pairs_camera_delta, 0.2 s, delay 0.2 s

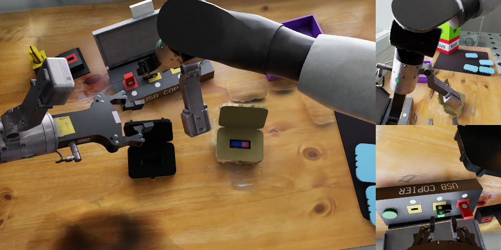R -63 -110 817, -28 9 96, -91 31 -29, 27. L -78 -13 650, 83 -17 53, 39 86 -33, 34. Camera 812, 0 -36 -93

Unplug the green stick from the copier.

R: position x=-1 y=+0 z=+5 rotation rx=+3.5 ry=+3.6 rz=-0.9 grip=+1 | L: position x=+0 y=+0 z=+0 rotation rx=-0.1 ry=+0.1 rz=+0.0
